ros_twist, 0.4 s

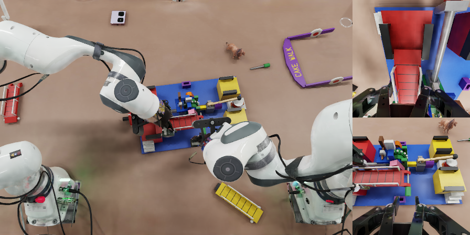R 170 -94 135, 50 4 -87, 14 -99 3, 36. L 226 36 104, 4 -36 -93, 99 14 -1, 52. Camera -94 15 1027, 35 1 -94, 1 -100 -1

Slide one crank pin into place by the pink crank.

right_twist: {linear: {x: 0.002, y: 0.002, z: 0.000}, angular: {x: 0.00, y: 0.00, z: 0.00}}
right_gripper: {position: 0.036}
left_twist: {linear: {x: 0.000, y: 0.001, z: 0.000}, angular: {x: 0.00, y: 0.00, z: 0.02}}
left_gripper: {position: 0.012}
